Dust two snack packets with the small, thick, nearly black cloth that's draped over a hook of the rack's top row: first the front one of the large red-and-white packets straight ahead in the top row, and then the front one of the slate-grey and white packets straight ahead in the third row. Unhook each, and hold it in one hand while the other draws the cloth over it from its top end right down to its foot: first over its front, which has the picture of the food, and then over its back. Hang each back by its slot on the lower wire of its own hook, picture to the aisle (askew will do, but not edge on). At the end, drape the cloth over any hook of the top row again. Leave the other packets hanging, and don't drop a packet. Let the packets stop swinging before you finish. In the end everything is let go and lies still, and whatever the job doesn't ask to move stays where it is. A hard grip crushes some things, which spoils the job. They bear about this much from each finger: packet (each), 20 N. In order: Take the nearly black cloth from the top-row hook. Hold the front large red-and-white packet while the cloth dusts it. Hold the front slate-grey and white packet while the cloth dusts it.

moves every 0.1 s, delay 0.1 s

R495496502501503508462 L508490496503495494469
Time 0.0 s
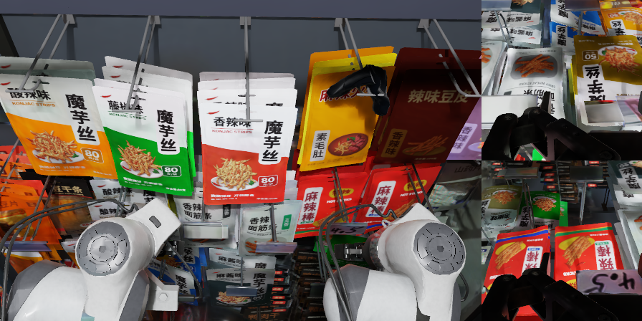C549 R568709368500588547400499501088e552665219 L457705368499586551400498501088e438665218

R489492504502505516462 L517480492507490488469
R485488506503507523465 L525470488510487483471
R482484508503508526476 L529463484512485481481
R480481509504509527485 L530461483513484480491
R480479510504509528495 L531462482513484480500
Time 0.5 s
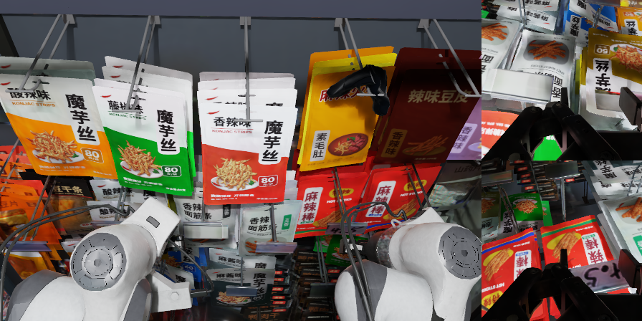C549 R565708369485586549403479508053e554665219 L463698366504582557401513489056e438670214

R480479510504509528500 L530462483513483480500
R481479510504509528500 L530463483514483480500
R481479510504509528500 L529463484514483479500
R481478509505509528500 L527463485513483479500
R481479508505509528500 L525463486513482479500
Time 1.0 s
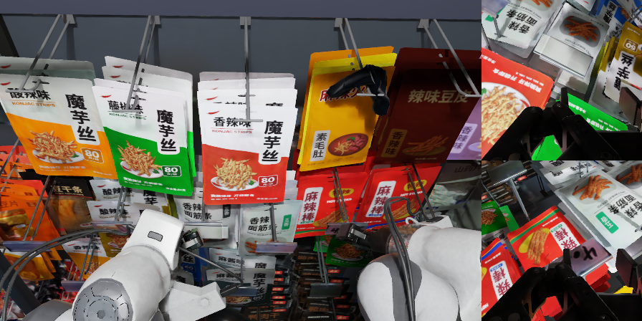C549 R558702372463575556417447517050e559666218 L475685360511571570412539474056e440682206

R480479507505509528500 L525462488513482480500
R480479505502508528500 L527463495512483479500
R480479504500507529500 L530463501510485477500
R482478503498506528500 L532465510508487476500
R483477503498505528500e517506499 L534467516507489476500
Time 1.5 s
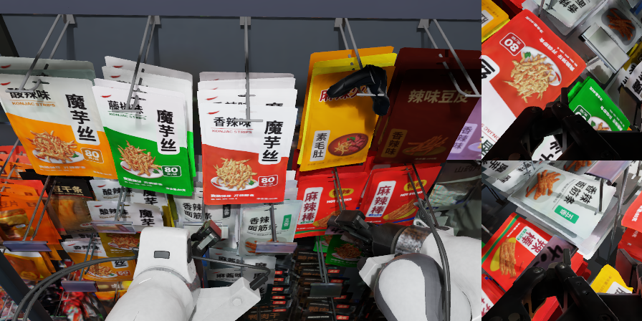C549 R552695375447558561441422523050e565667218 L486673356514558580432565465056e446691203

R487481502498504522500 L528475516505492481500
R489480503498504521500 L530476519503493481500
R488480503497504522500 L534474522503493479500e518475514
R490482503498503519500 L530477520503495482500
R489481503497503521500 L533475521503495481500
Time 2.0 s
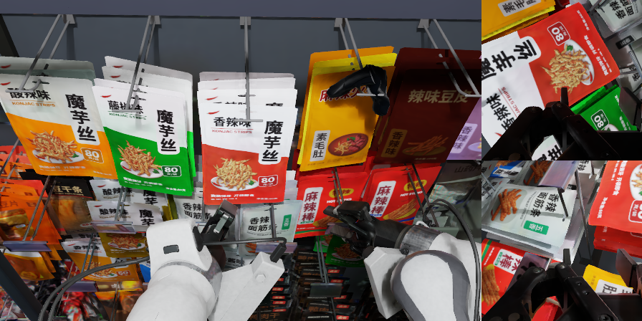C549 R547690376436544562465410528050e569668218 L496664361519548586454581464056e453688205

R489479504497504523500 L535473523503494479500
R491481503497504519500 L530477520502495482500
R490481503497504520500 L532475522503494482500
R489479502497504522500 L534473523503494480500
R490482501498503520500 L530477520503495483500
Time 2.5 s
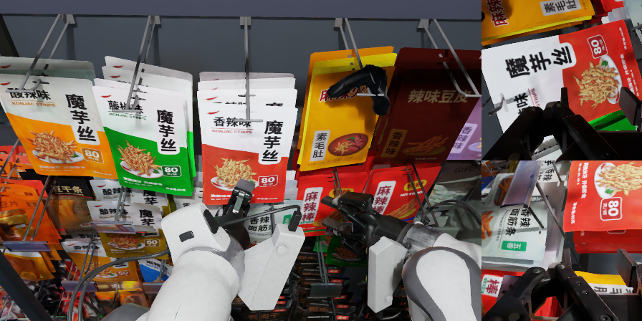C549 R544684378429531564488406533050e573668219 L506656366523541588476590465056e459682209

R490481501497503521500e513509498 L532475521503494481500
R489480501497503523500e514509498 L535473522504494479500
R492482500497503520500 L530476519503495482500
R491482500497503520500 L532475521504495481500
R490480501496504523500 L534472522504494479500
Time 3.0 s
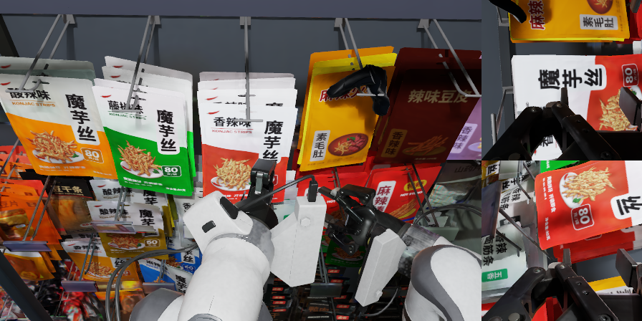C549 R540678380426516565512408536050e577669220 L516649372525532592499594467056e468679214

R492482500497503519500 L529476519503495482500
R491482499497503521500 L532475521503495482500
R492481498497503523500 L534472522504495480500
R494484497497503520500 L530475519504496482500
R495484496496501519500e512512497 L532474521504495481500
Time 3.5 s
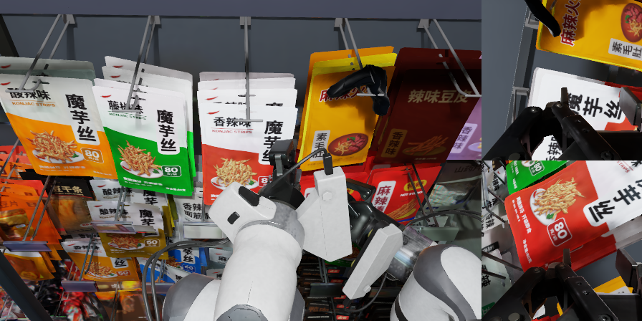C549 R537672381427501568535415539050e582670220 L526641377524523594523593471056e477678220

R497483496494501521500e510511497 L534472522504494479500
R499485496494501518500 L529476519504496483500
R498486495491498517500 L531474520505495482500
R498486494489495516500 L531474519505495481500
R499486494490495515500 L529476516504495483500
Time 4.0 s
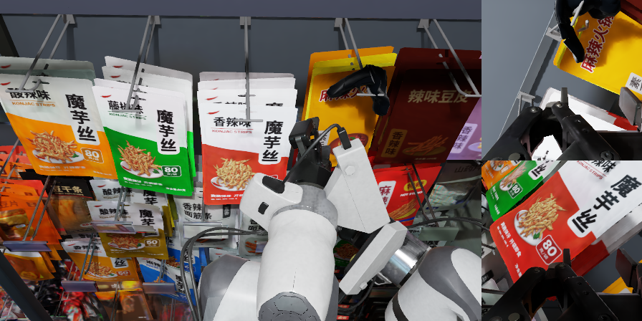C549 R536669381428491569552427545050e584672220 L536633383522515596545586477056e488679227

R500483493488493517500 L520482511504496488500
R502481492486491519500 L512489507503498493500
R503479490484490521500 L507494502502499497500
R504479490483489521500 L504496500
R505479490483489522500 L504497500
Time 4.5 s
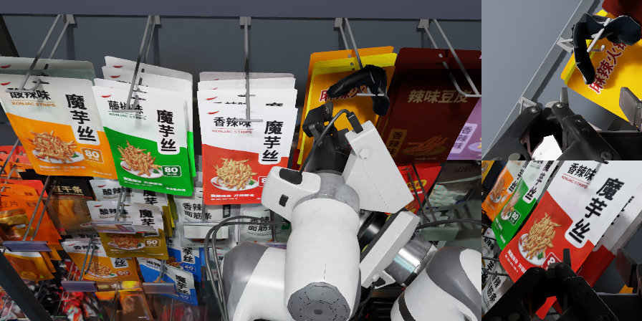C549 R535665380425488565561448560050e585672220 L542629387520510597555581480056e495681232

R505480490483488522500 L503497500
R505481490484489521500 L502498500
R505483490485490518500 L501499501
R504484491487491516500
R503484491488491515500
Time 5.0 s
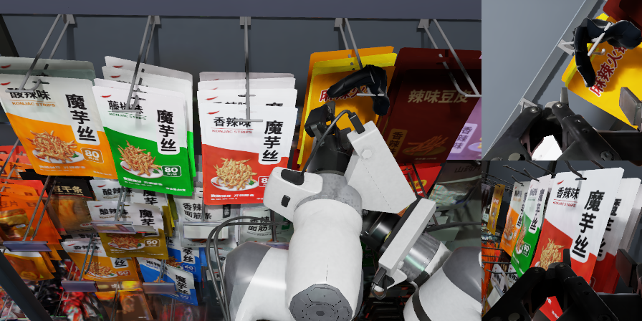C549 R537661377422481560563477575050e586673220 L542628387520509598556581481056e495682233

R504484491488491515500
R504485491489491515500e502503499
R503487493492493511500e502502499
R503489494495495507500
R503491496498497504500
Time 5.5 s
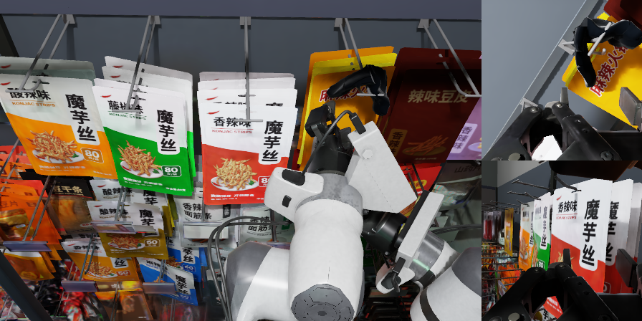C549 R537658376421477557559497581050e587674220 L543628387520509598556581482056e496683233

R503492496499498503500
R503493496499498503500
R503493496499498503500
R503494497
R502496498
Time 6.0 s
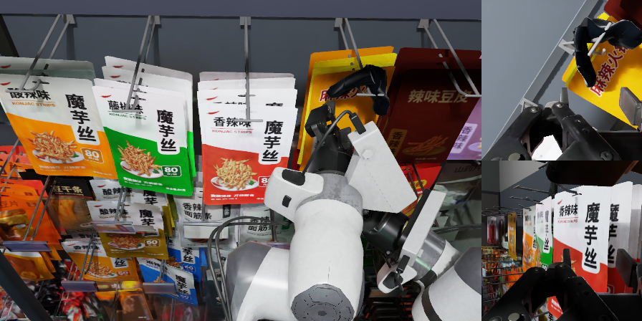C549 R538657375420476556557500582050e587674220 L543628387520509598556581482056e496683233

R501498498
hold
hold
hold
hold
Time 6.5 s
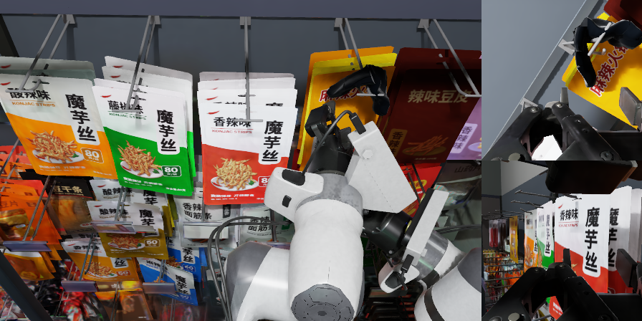C549 R538655375420475555557500582050e587674220 L543628387520509598556581482056e496682233

hold
L503504513499500493500
L506508527497499487500
L508510539497499483500
L509510547497498482500
L509505545498499487500
L509501540499500492500
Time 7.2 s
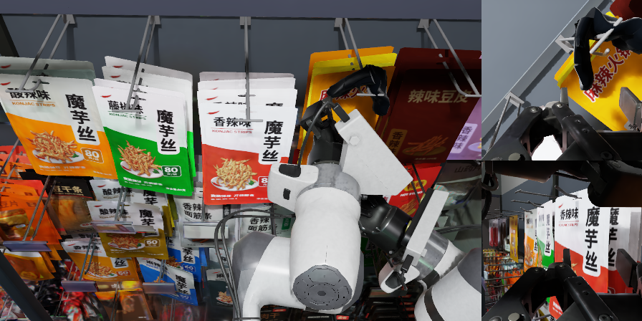C549 R538656375420475555557500582050e587674220 L544632396519509598568570480056e499681239

L508498526500501496500
L509497522
L509497519
L509498519
L507498516
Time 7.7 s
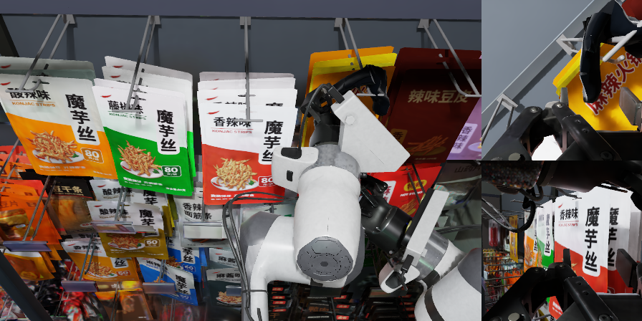C549 R538656375420475555557500582050e587674220 L546633405519509598571567480056e502679246

L505499515
L505499514
L505499514
L505499514
L505499514
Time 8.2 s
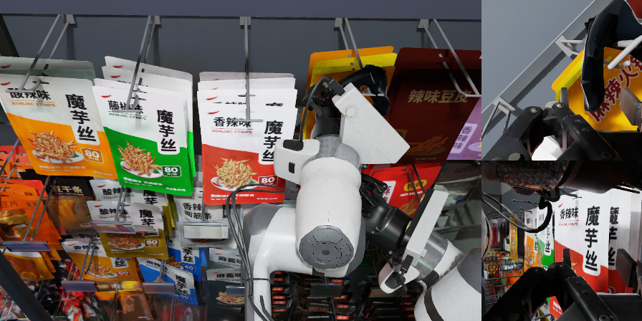C549 R538656375420476555557500582050e587674220 L547633409519509598572567480056e503677250

L505499513
L504498510
L504498508
L503498506
L503499505
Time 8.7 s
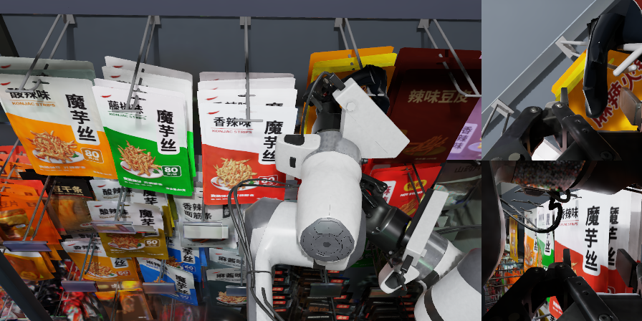C549 R538656375420476555557500582050e587674220 L547633412519509598572567480056e504677252

L503499504
L503499504
L502499504
L501499503
L500499502
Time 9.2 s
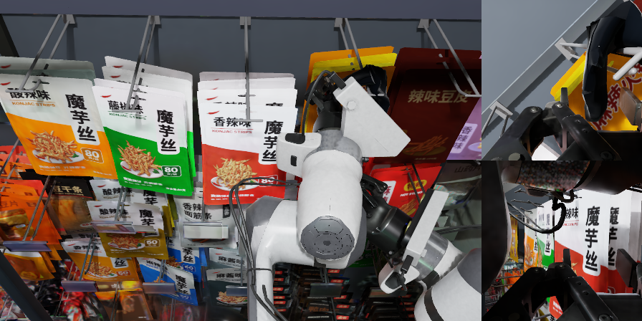C549 R538656375420475555557500582050e587674220 L548633412520508598572566480056e504676253

hold
hold
hold
hold
hold
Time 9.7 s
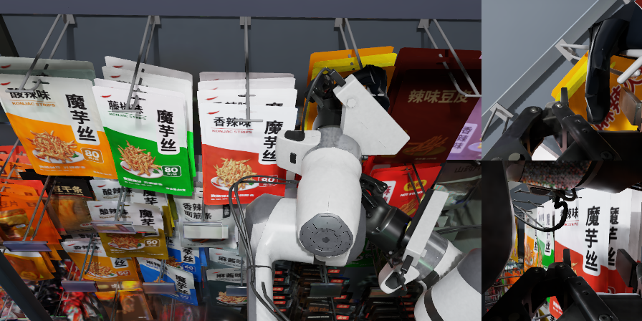C549 R538656375420475555557500582050e587674220 L548633413520508598572567479056e503675254

L500501499500500500460
L500501499500500500460
L500501499500500500460
L500501499500500500460
L500501499500500500467
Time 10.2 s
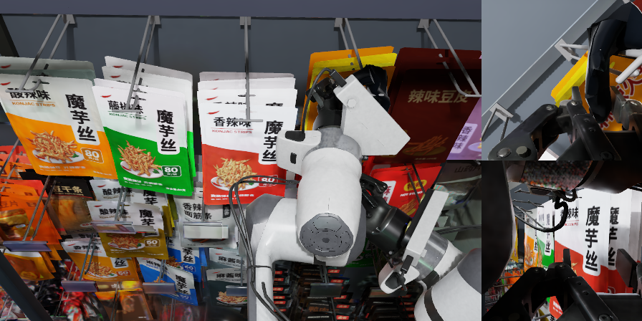C549 R538656375420475555557500582050e587674220 L548633413520508598571567479029e503675254

L500501499500500500477
L500501499500500500486
L499500499500500500490
L499500499500500500490
L499500499500500500490
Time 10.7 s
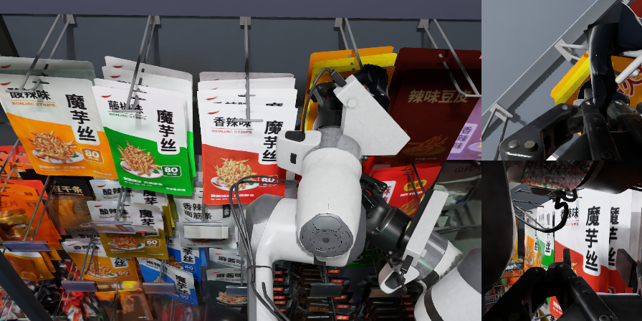C549 R538656375420475555557500582050e587674220 L548633413520508598572567479010e503675254

hold
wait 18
L499494500501500508490
L498488500503501517490
L498483501504502523490
L499480501504502526490
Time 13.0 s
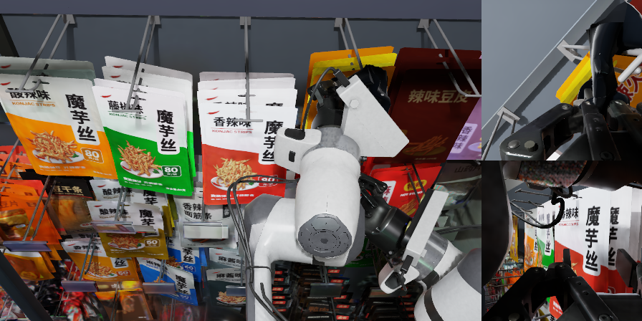C549 R538656375420475555557500582050e587674220 L547631412520508598565573481010e503675254

L500478502504503527490
L501477502504503528490
L502476502504503528490
L502476502504503528490
L503476502504503527490
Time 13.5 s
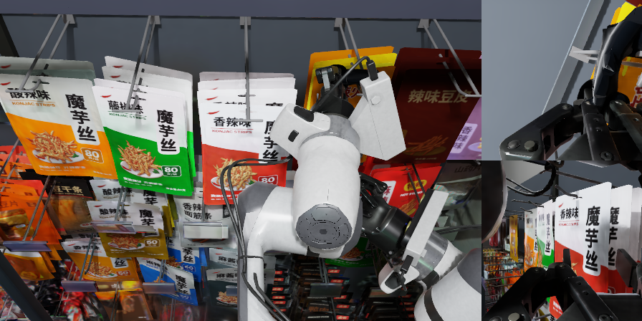C549 R538656375420475555557500582050e587674220 L545624412519507598536592486010e500671254

L503477502505502527490
L503476501507501526490
L503476501510501526490
L503474500512500525490
L503474501513500525490
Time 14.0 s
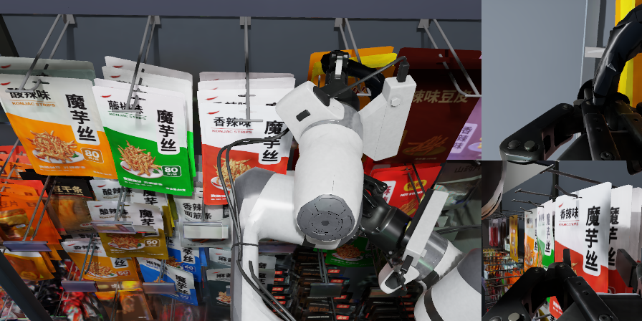C549 R538656375420475555557500582050e587674220 L544617412518504598503600496010e498667256

L504474501513500525490
L505474501513500525490
L505475502513500525490
L506475502513501524490
L506475502511501525490
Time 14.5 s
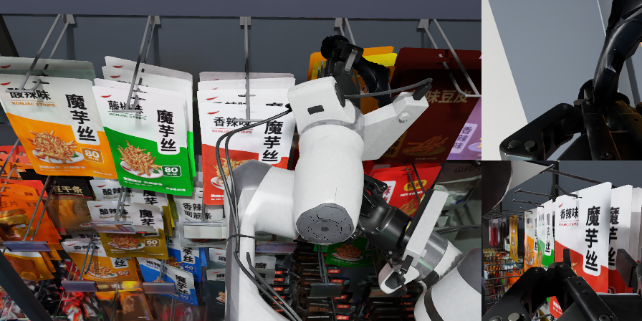C549 R538656375420475555557500582050e587674220 L543608411517492598471595513010e496665257

Re495497500 L506475501510500525490
Re495497500 L506473500508500526490
L506472498507500526490
L505471497506499527490
L504470496505499527490
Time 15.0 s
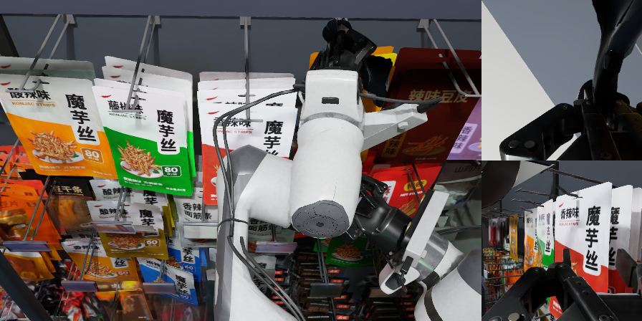C549 R538656374420476555557500582050e586674220 L543601411519487597441578522010e493661259

L503471496505499527490
R500500502 L502472496504498527490
R500500502 L501476486502500526490
R500500502 L501479475501502525490
L502484462498505521490
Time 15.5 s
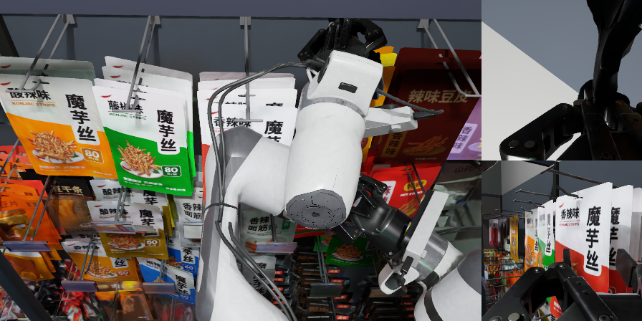C549 R538656374420475555557500582050e586674220 L543592408522486596418551526010e486656259

L501491455496507518490
L499497454495508516490
R495499509 L498501454495508515490
R489499516501502500500 L497501454496507515490
R483500523 L496500454496507514490
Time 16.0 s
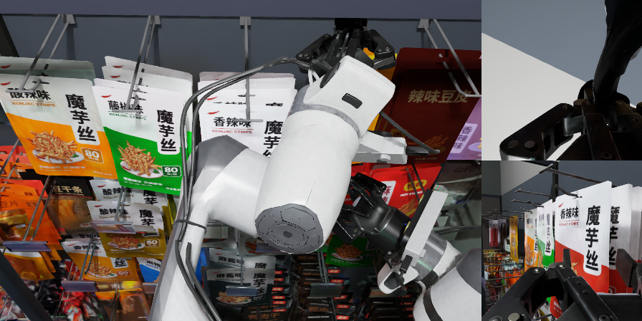C549 R537656375421475555557501582050e586673221 L543588391534494594412532534010e471650249

R479501528500503498500 L495498452497506514490
R478502532500503498500 L493496450497506514490
R478501533500503498500 L491495450497505513490
R477501535500503498500 L481494450498506512490
R476501537500504498500 L472493452499506512490
